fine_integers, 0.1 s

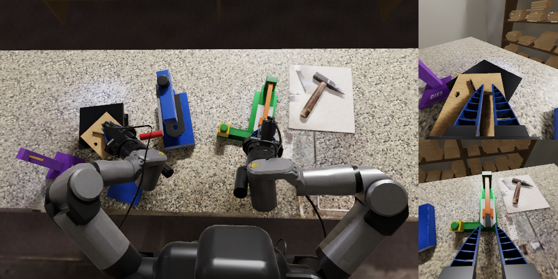R 433 -136 183, 71 -13 -69, -19 -98 -1, 32. L 466 420 129, 61 71 -34, 76 -65 0, 19. Camera 147 1 1083, 28 5 -96, 2 -100 -4
43252,-13579,18270,28137,-2740,12000,3151,46599,41983,12946,-20383,-9354,-14254,1867

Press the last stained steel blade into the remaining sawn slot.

43262,-13608,18249,28143,-2738,12013,3228,46495,41990,12357,-20381,-9331,-14245,1754
